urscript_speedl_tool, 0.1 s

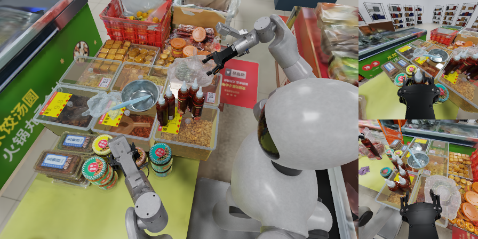R 131 592 667, -80 59 -12, -16 -1 99, 71. L -188 581 263, -51 35 78, 84 1 55, 27. Camera 992, 1 84 55, 100 -1 0

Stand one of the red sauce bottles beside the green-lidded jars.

speedl(in_tool([0.000, 0.000, 0.000, 0.00, 0.00, 0.00]), a=5) # right
rq_move(0) # right
speedl(in_tool([-0.078, -0.283, 0.010, 0.43, -0.05, -0.20]), a=5) # left
rq_move(202) # left
